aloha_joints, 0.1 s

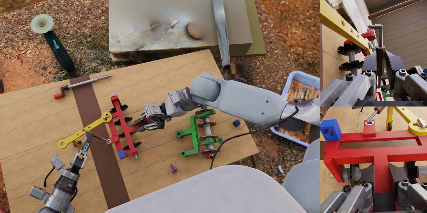R joints -35 49 -34 80 25 7 -46, 373 9 204, 0 87 -50, 100 0 0, 18. L joints 80 -53 -7 -78 -88 7 49, 388 146 243, 73 -69 1, -23 -23 95, 12. Camera 101 9 1213, 30 -11 -95, -35 -94 0
[1.398, -0.927, -0.124, -1.367, -1.538, 0.130, 0.853, 0.12, -0.610, 0.857, -0.595, 1.389, 0.437, 0.119, -0.808, 0.18]

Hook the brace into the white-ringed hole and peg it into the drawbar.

[1.381, -0.938, -0.120, -1.337, -1.596, 0.209, 0.855, 0.00, -0.610, 0.857, -0.595, 1.389, 0.437, 0.119, -0.808, 0.00]
